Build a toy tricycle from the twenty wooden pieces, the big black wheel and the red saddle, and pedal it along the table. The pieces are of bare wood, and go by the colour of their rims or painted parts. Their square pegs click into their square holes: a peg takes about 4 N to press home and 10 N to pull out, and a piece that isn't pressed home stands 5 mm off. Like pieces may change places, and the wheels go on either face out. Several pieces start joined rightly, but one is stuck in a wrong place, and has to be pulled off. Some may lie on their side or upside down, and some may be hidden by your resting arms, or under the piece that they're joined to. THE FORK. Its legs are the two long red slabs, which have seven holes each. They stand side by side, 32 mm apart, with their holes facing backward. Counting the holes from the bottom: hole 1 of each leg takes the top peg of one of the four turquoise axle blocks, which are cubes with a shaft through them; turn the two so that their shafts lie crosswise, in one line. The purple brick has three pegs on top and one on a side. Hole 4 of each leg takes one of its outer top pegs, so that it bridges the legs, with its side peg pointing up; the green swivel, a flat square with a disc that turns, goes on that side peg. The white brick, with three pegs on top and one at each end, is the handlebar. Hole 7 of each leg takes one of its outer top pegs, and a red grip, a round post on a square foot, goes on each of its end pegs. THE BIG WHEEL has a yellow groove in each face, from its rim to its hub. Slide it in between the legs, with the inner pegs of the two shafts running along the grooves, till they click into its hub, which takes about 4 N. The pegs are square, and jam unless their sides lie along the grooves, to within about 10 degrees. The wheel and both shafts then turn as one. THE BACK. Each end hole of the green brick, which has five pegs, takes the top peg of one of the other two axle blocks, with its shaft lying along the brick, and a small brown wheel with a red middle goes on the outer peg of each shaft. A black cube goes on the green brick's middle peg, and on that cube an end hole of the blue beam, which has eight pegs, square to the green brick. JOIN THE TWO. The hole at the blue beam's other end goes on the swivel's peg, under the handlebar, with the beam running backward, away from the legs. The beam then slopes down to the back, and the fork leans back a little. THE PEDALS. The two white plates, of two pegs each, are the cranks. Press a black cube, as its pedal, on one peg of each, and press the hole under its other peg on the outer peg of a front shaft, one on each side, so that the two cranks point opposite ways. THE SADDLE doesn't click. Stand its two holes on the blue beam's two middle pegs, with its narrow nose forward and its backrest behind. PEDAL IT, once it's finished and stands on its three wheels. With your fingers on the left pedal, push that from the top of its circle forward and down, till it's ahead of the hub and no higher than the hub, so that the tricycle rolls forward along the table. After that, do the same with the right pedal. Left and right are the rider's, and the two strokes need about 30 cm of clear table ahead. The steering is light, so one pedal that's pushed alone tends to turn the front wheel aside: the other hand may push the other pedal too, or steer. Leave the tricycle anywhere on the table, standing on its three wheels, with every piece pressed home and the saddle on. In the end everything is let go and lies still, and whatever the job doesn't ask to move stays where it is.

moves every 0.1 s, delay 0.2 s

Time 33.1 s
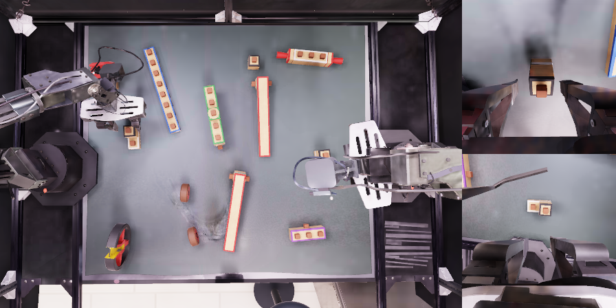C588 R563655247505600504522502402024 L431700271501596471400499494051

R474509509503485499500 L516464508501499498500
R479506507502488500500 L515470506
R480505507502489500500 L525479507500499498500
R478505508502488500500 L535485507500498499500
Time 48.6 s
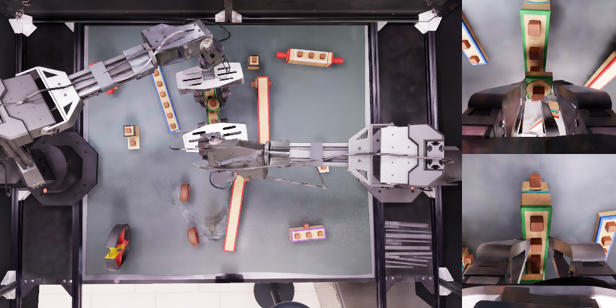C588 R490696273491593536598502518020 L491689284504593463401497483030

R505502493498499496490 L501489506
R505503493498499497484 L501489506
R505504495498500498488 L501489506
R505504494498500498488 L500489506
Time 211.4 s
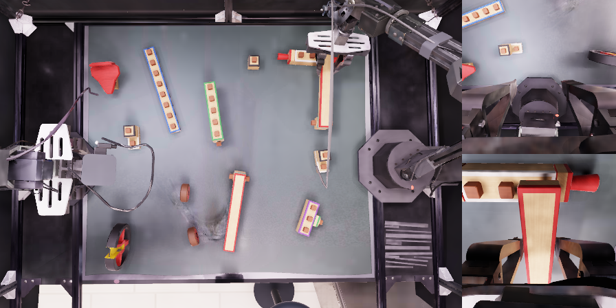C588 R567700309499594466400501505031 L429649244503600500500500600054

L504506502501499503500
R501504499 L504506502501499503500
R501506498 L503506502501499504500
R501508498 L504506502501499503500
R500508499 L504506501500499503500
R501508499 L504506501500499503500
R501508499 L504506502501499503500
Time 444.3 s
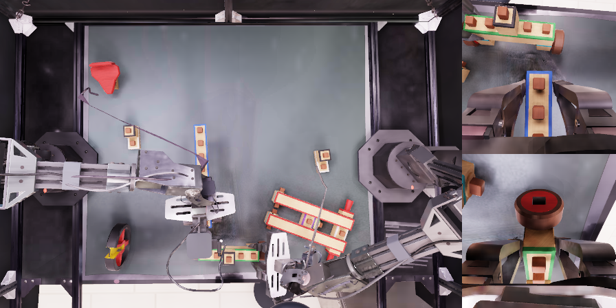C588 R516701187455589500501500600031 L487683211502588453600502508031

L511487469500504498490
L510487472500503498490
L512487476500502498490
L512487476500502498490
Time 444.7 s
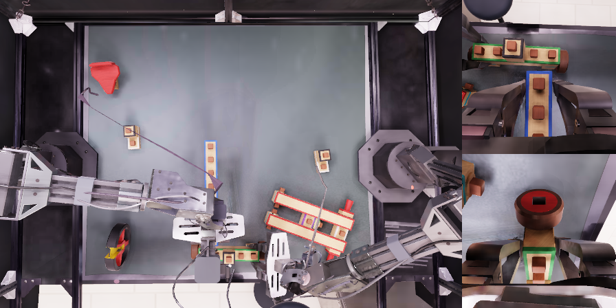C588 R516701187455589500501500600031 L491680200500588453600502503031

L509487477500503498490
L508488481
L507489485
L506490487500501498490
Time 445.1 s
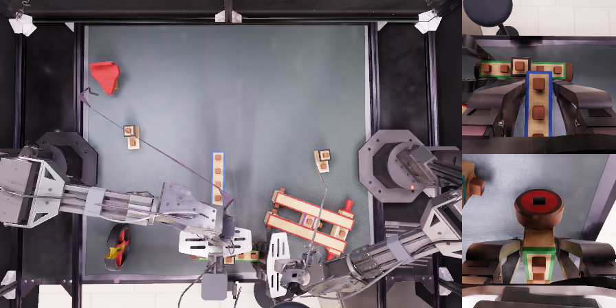C588 R516701187455589500501500600031 L494678193498588453600502500031

L505489488
L505489488
L504490488500501498490
L504490488
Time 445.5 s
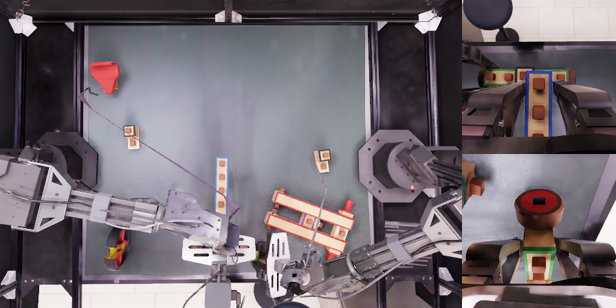C588 R516701187455589500501500600031 L496677190497588453600502499031

L503490491
L503491494
L503492496
L502492495
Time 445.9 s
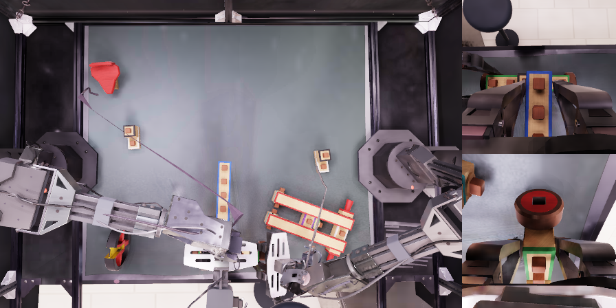C588 R516701187455589500501500600031 L496677188497588453600503498031

L502492496
L502491496
L502491496
L502491496
L502492496
L501492497
L500494497
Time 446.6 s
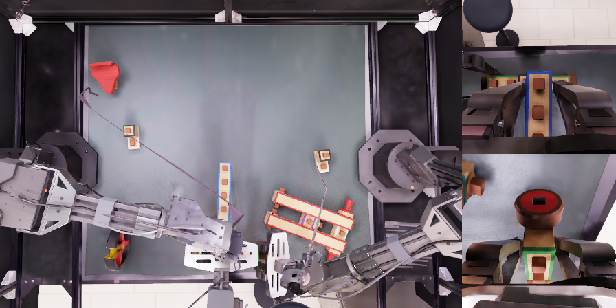C588 R516701187455589500501500600031 L497676187497588453600502498031

L501494499
L501494499
L501494499
L501494499
L501494498
L501494499
L500495499
L500495499
L500495499
L500495499
L500495499
L500495499
L500495500
L500496499
L500495500
L506497500
L510499499501499499490
L510502500
L507508500
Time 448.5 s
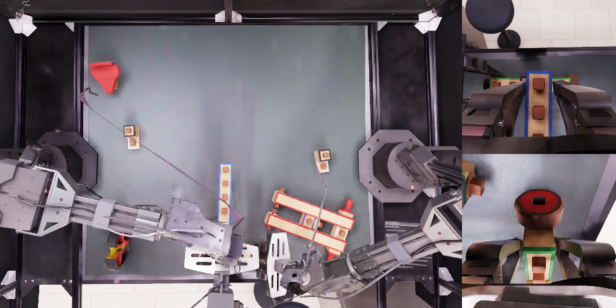C588 R516701187455589500501500600031 L498675187498588453600501498031

L506510500
L505509500
L504509500
L502510501
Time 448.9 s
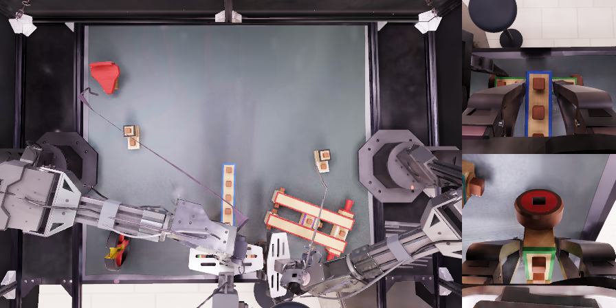C588 R516701187455589500501500600031 L500676186499589454600500499031

L502511501
L500512501
L499513501
L498511500
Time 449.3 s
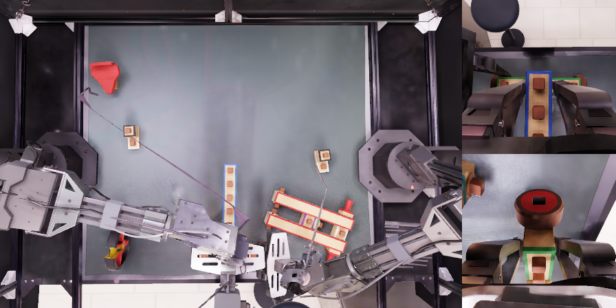C588 R516701187455589500501500600031 L501677186500589454600499500031

L498509501
L498508501
L498508501
L498508501
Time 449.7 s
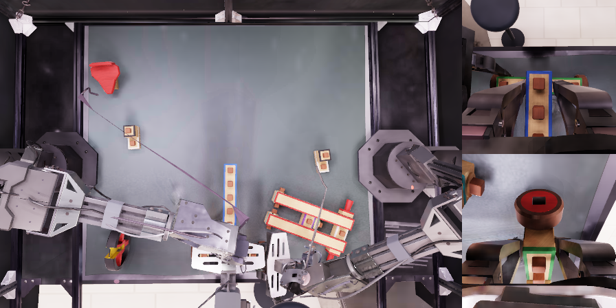C588 R516701187455589500501500600031 L501678186500589454600500500031

L499508501
L498508500
L498508500
L498508501
L499505501
L499504501
L500503501
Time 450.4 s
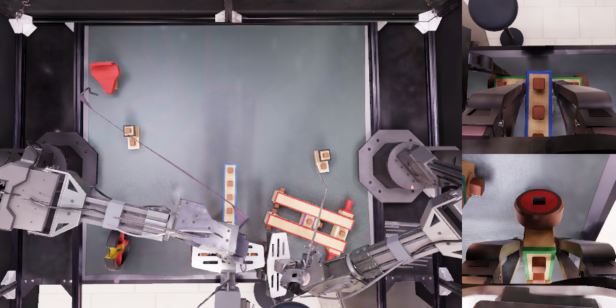C588 R516701187455589500501500600031 L501679186500589454600500499031

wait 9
L499500501
L501499503
L501499503
L502499504
L502499503
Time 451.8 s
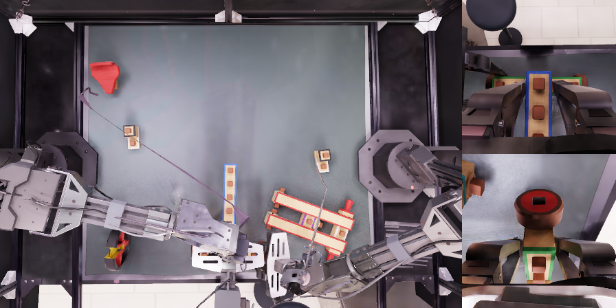C588 R516701187455589500501500600031 L500680186498589454600501499031

L502500503
L501499502
L502499503
L502499502
L502499502
L502499502
L502499502
L502499503
L502499502
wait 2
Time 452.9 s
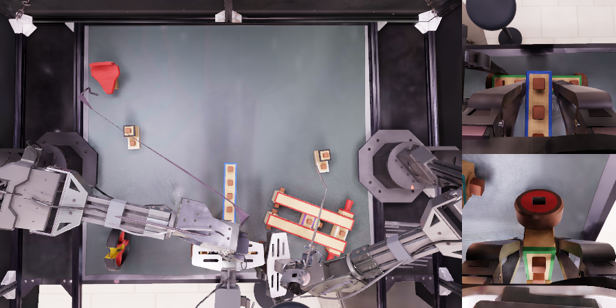C588 R516701187455589500501500600031 L500680187498589454600501499031

hold
L500501499
L501503500
L500505499
L500506498
L499507498
L499507499
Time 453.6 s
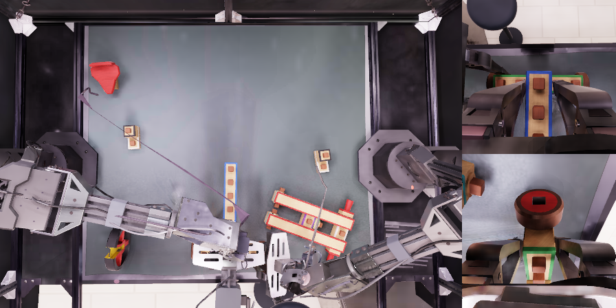C588 R516701187455589500501500600031 L501681187499589454600501499031

L498507498
L498507498
L498507500
L497508500
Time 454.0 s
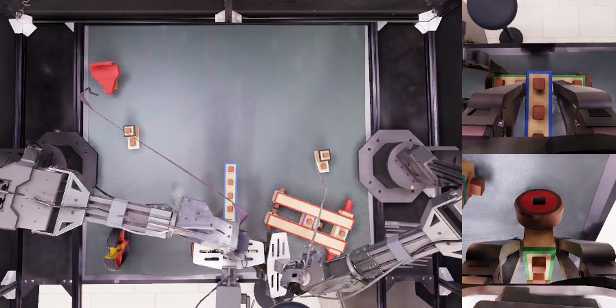C588 R516701187455589500501500600031 L501683187499589454600501499031

L497506500
L497505500
L497503500
L497503500
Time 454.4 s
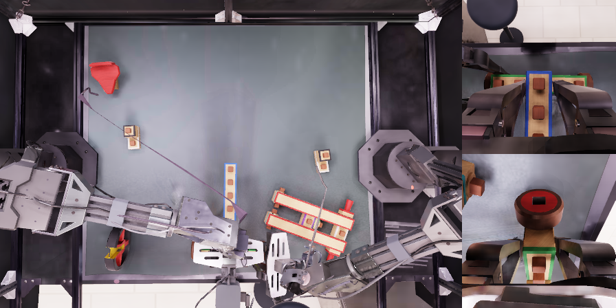C588 R516701187455589500501500600031 L501684187500588453600500499031

L498503501
L497503500
L497503500
L497504500
L497503500
L497503500
L497503500
L497503500
L497504500
L498502500
L498502500
L498502500
L498502500
L498502499
L498502500
L498502500
L498502501
L498503501
L498502501
L498502501
L498502500
L498505499
L499508499
L500510498
L501511498
L500510498502500501490
L501509498
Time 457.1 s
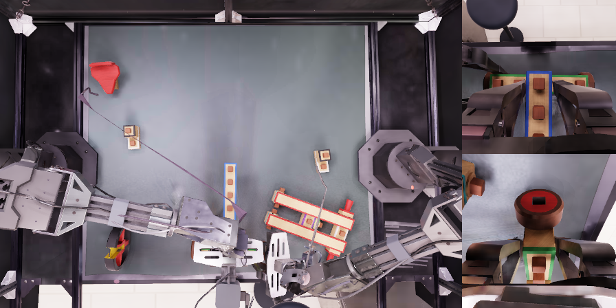C588 R516701187455589500501500600031 L501685187500589453600500499031

L500510497503500501490
L500510497504500501490
L500510497504500501490
L500509498504500501490
L500509499504500501490
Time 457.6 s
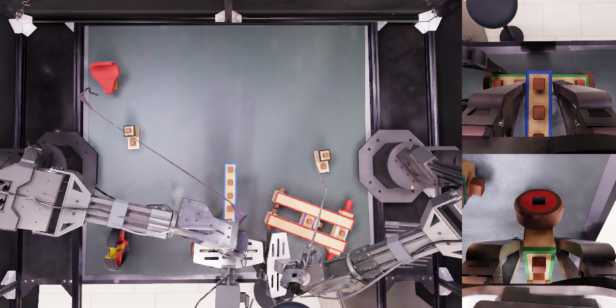C588 R516701187455589500501500600031 L501685187500589455600500499031

L500509498504500501490
L500509499503500501490
L500509499503500501490
L500509499
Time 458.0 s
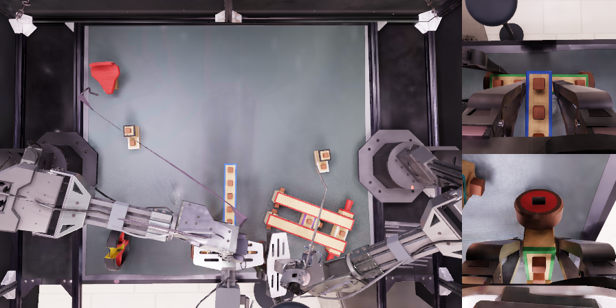C588 R516701187455589500501500600031 L501685187500590457600500499031

L500509499
L500509499
L500510499
L500510499
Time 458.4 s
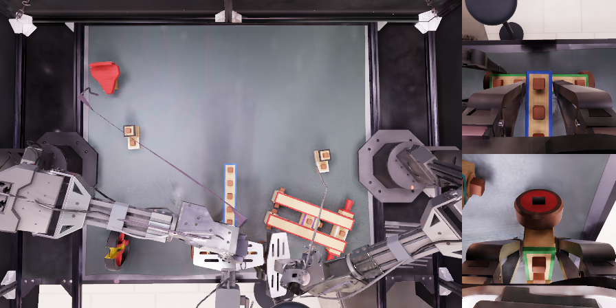C588 R516701187455589500501500600031 L501685187500590457600500499031

L500509499
L500510499
L500509499
L500510499
L501506499
L501505500501500501490
L502501500
L503499500
L504496500499499501490
L504493499
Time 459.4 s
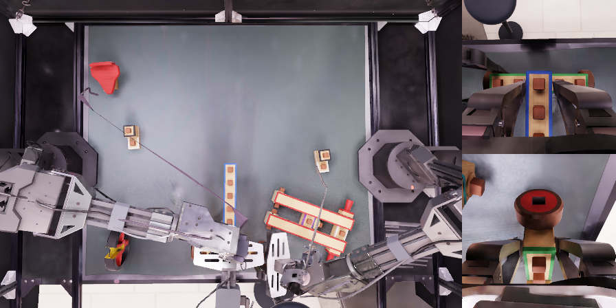C588 R516701187455589500501500600031 L501685187499591458600500499031

L504491499
L505488499498499499490
L505488500
L505490499
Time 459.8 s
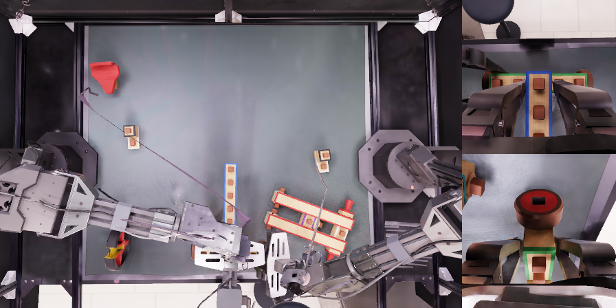C588 R516701187455589500501500600031 L501685187497591458600502498031

L506489498498499498490
L506489498498498498490
L506490499498499498490
L505490499498499498490
L506490499498498498490
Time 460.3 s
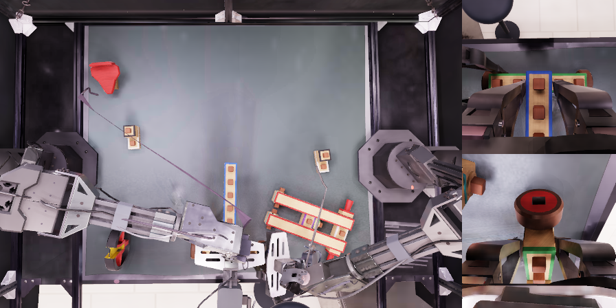C588 R516701187455589500501500600031 L501685187496591458600503498031

L505490498498499498490
L506490499498499498490
L505489498498499498490
L505489498498499498490
L505489498498499498490
L506489499498498498490
L506490499498498498490
L505490498498499498490
L505489498498499498490
L506490498498499498490
L505489498498499498490
L506489498498499498490
L506489499498499498490
L505490498498499498490
L505490499498498498490
L506489499498498498490
L506489499498498497490
L505490499498499498490
L504492498498499498518
L501495499499499498518
L501497498498499498515
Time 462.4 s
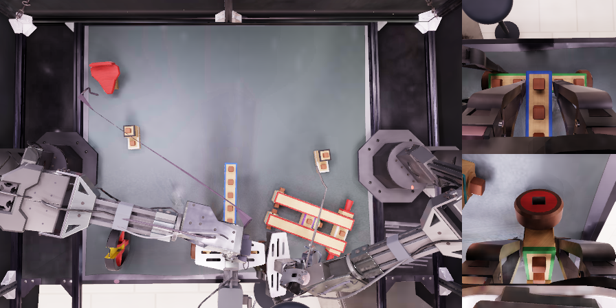C588 R516701187455589500501500600031 L501685187496591458600503498032

R499500502 L500498499498498498500
R498500502 L500495498498499497500
R498500503 L501492498499499497500
R498500503 L503488498499500497500
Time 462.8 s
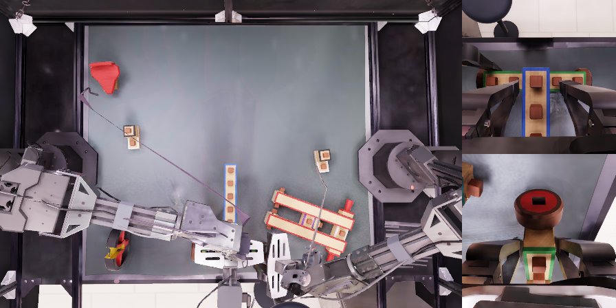C588 R516701186455589500501500600031 L500687187496590457600504499047

R498500502 L503487497499500497500
R498499502 L503487498499500497500
R498499502 L503488498499500497500
R498500503 L504487497498499497500
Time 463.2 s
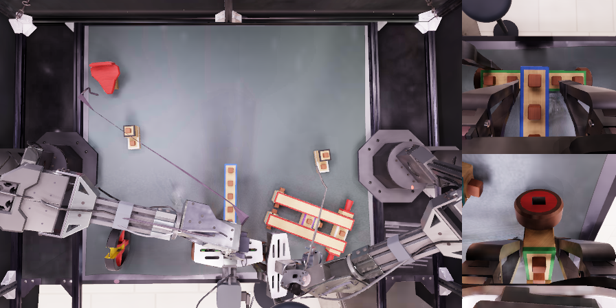C588 R516701186455589500501500600031 L500688187496590458600504499047

R498500502 L504487498498499497500
R498500502 L504487497498499497500
R498500502 L503487497498500497500
R498500502 L503487497498500497500
R498499502 L503487497498500497500
R498499502 L503487497499499497500
R498500502 L504487498499499497500
R498499502 L504487498499499497500
R498499502 L504487498498500497500
R498499502 L503488498499500497500
R498499502 L504487498498499497500
R498499502 L504487497498499497500
R498499502 L503487497498499497500
R498500502 L503487497499499497500
R498500502 L503487497499499497500
R498500502 L503487497499500497500
R498499502 L504487498498500497500
R498500502 L504487498498499497500
R498499502 L503484499498499497500
R498499502 L503479500499499497500
R498500502 L501468505
R498499502 L500460509500500498500
R498499502 L489457508504501500500
L476460503507502503500
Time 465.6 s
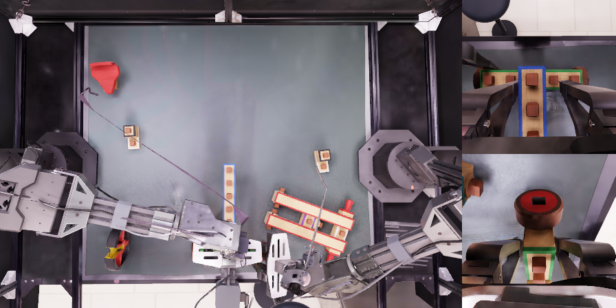C588 R516701187455589500501500600031 L499685188495591458600505498048

R499500500499500500490 L466470496510503505500
R500500500498500500490 L462478488512504505500
L468485487510504503500
R500500503494500500490 L467489487511504503500
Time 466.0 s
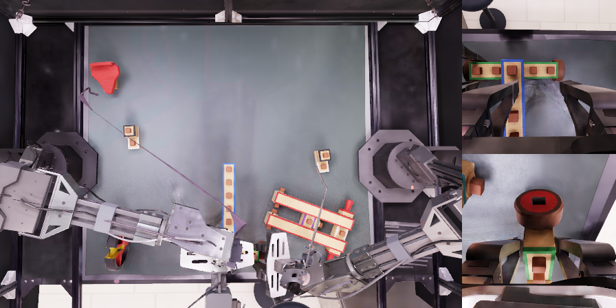C588 R516701187455589500501500600031 L492678191488593466599512498048

R500500505490500500490 L465490489512503502500
R500500506490501500490 L468491490511503502500
R500500508488502500490 L466491488511503501500
R501501507485501500490 L463493489513503500500
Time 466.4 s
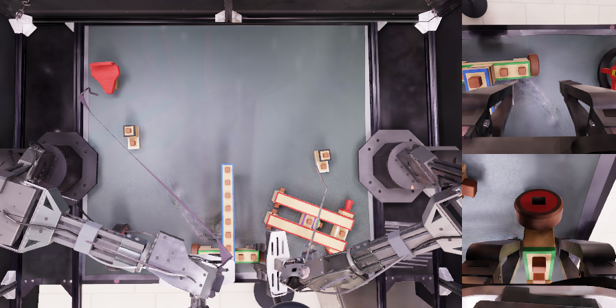C588 R516701185455589493499507600031 L480676188481596481598519496048

R500500507486502500490 L468492490511503499500
R500500507486503500490 L467492489512503498500
R501501507486503500490 L465493490513503498500
R500501506488503500490 L469493491511503498500
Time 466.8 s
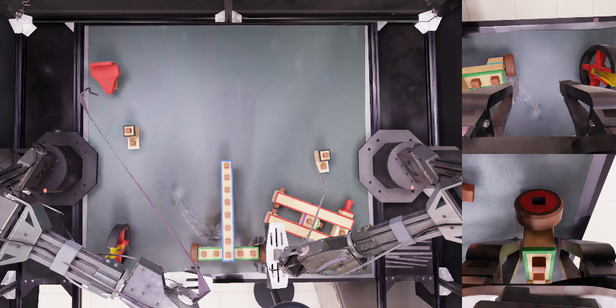C588 R516701187455587480498522598031 L468675184478597496597522494048

R500501505490503499490 L466493490512503496500
R500501505492503499490 L465494491513503495500
R500501506494503499490 L469494491511503495500
R500501506497504499490 L467494490511504494500
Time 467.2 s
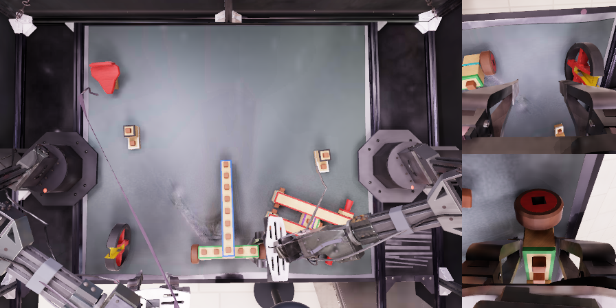C588 R516702187455584468498534594031 L457675182478597513597522495048

R500501505498503499490 L465494490512504493500
R501500505 L469494491510503493500
R501501505 L467495490510504492500
R500501505 L466496491511504490500
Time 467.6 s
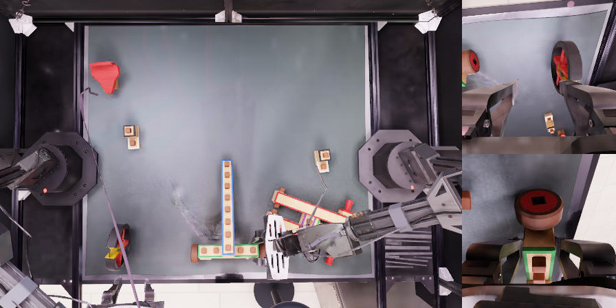C588 R516702187455582465499539592031 L444675178485594530598518494048

R501501505 L470496492509504491500
R501501505 L470505491508504491500
R501501505 L473511493507503490500
R500500505 L479513494506502491500
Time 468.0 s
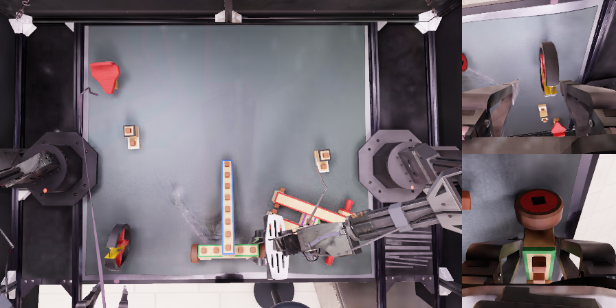C588 R516702187455582464499539592031 L433675175495590543599510491048

R500500505 L487516495503502494500
R500501504 L494519497502501497500
R500501503 L499520499
R501500503 L499517499
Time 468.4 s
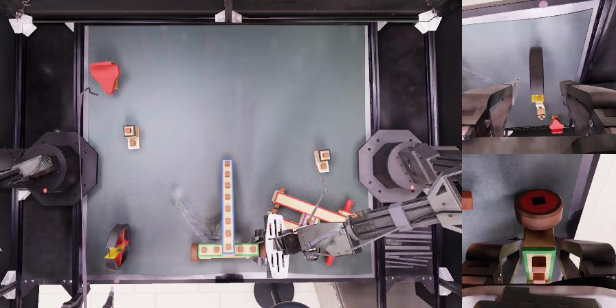C588 R516702187455582465499539592031 L425679173503587549599503488048

R500500503 L499514498501500498500
R501501503 L499512497
R501501503 L499511498
R501501503 L500510498
